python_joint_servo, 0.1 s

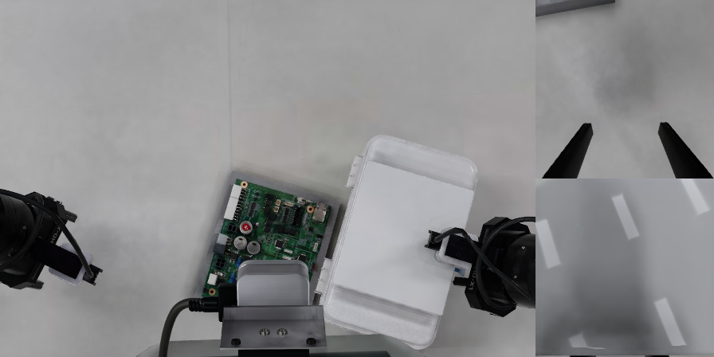R joints -21 -80 66 -111 127 -17 66, 168 -271 72, 14 38 -91, 94 -33 0, 43. L joints -59 72 -96 -95 -91 -29 -4, 212 293 59, -12 -24 -96, -89 46 -1, 87. Camera 124 2 1175, 15 -1 -99, -4 -100 0
right.servo_j([-0.368, -1.398, 1.151, -1.932, 2.214, -0.291, 1.149])
right.gripper.move(0.043)
left.servo_j([-1.037, 1.250, -1.680, -1.666, -1.589, -0.506, -0.065])
left.gripper.move(0.087)

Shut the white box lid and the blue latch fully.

right.servo_j([-0.594, -1.393, 1.489, -1.826, 1.931, -0.014, 0.941])
right.gripper.move(0.040)
